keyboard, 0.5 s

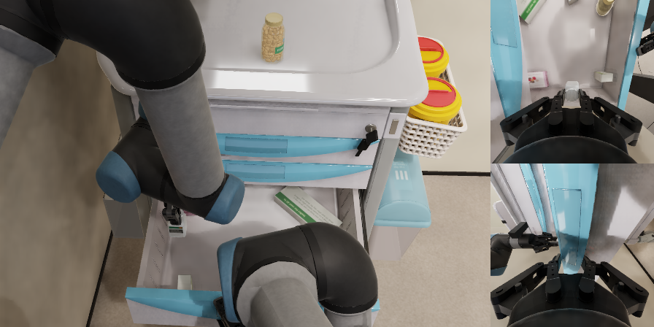R -34 1000 496, -47 -1 88, 0 100 1, 40. L -129 923 677, 0 100 0, -4 0 -100, 29. Camera 703, 1 75 66, 100 -1 0

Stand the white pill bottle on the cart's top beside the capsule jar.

R> d3 r1 w65 x39 L> d60 r119 s7 x29
